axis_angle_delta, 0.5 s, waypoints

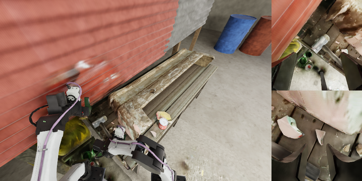R 216 73 56, 81 -20 -55, -25 -97 -3, 37. L 278 291 323, 85 -1 -53, -2 -100 0, 87. Camera -86 -47 869, 70 5 -71, 8 -100 1

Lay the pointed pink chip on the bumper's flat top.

right position: 2.2 -1.3 -2.6; rotation: -0.93 0.04 0.36 1.4; gripper: 3.7
left position: 0.0 0.0 0.0
